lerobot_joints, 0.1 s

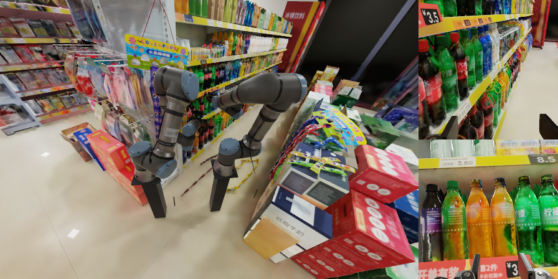R joints -83 -78 -133 -134 235 -168, 479 -168 937, 72 67 21, 69 -72 -6, 44. L joints -127 -119 -145 68 104 -5, 377 -126 773, 89 -38 -26, -39 -92 1, 88. Camera -576 3 1346, 75 -17 -63, -14 -99 9
{"right_j1.pos": -82.7, "right_j2.pos": -78.2, "right_j3.pos": -133.1, "right_j4.pos": -134.2, "right_j5.pos": 235.0, "right_j6.pos": -168.1, "right_grip.pos": 50, "left_j1.pos": -127.2, "left_j2.pos": -119.2, "left_j3.pos": -144.7, "left_j4.pos": 68.4, "left_j5.pos": 103.6, "left_j6.pos": -4.5, "left_grip.pos": 100}

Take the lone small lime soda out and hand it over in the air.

{"right_j1.pos": -81.4, "right_j2.pos": -77.8, "right_j3.pos": -132.9, "right_j4.pos": -135.9, "right_j5.pos": 236.3, "right_j6.pos": -170.4, "right_grip.pos": 57, "left_j1.pos": -126.0, "left_j2.pos": -121.3, "left_j3.pos": -144.0, "left_j4.pos": 70.9, "left_j5.pos": 102.1, "left_j6.pos": -3.6, "left_grip.pos": 100}
